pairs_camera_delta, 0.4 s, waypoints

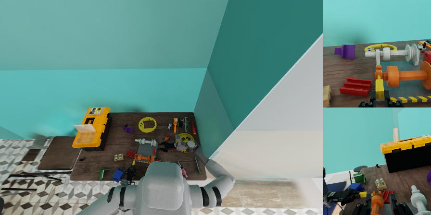R -19 324 1006, -100 1 -3, -3 -63 78, 31. L -243 499 1038, 14 -76 63, 99 10 -9, 13. Camera 1192, -1 -64 -77

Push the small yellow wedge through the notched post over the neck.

R: position x=+0 y=+0 z=+0 grip=+1 | L: position x=+1 y=-9 z=+8 rotation rx=+0.1 ry=-0.1 rz=-0.1 grip=-13
